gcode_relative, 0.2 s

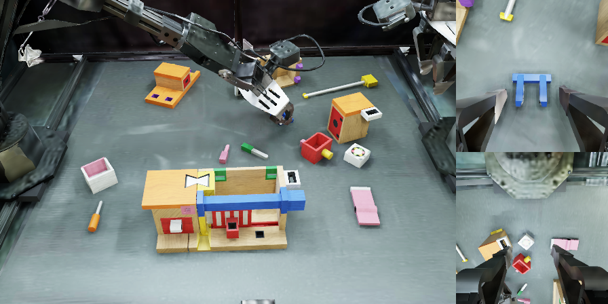R -4 -313 208, 0 0 -100, -100 1 0, 49. L 143 -85 23, 33 -51 -79, -84 -54 0, 55. Camera -562 8 586, 72 3 -70, 1 -100 -3

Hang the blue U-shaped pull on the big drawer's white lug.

T1 G91 G1 X0.0 Y0.0 Z0.0 A0.0 B0.0 C0.0 S49.5
T2 G91 G1 X0.8 Y-0.9 Z-4.7 A0.0 B0.0 C0.0 S55.1
